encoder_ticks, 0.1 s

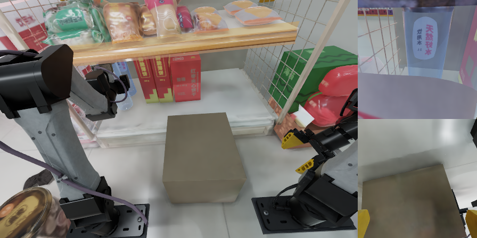R joints -48 105 47 -67 -24 47, 148 -310 27, -3 66 -75, -97 15 18, 93. L joints 8 113 48 62 0 -1, 515 326 164, 99 14 -5, 14 -99 0, 76. Camera -94 20 481, 71 5 -70, -3 -100 -9
1498,3240,2587,1285,1774,2585,93,2144,3337,2593,2754,2051,2039,76

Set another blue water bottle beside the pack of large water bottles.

1564,3416,2507,1347,1497,2436,94,2140,3361,2697,2763,2057,2042,61
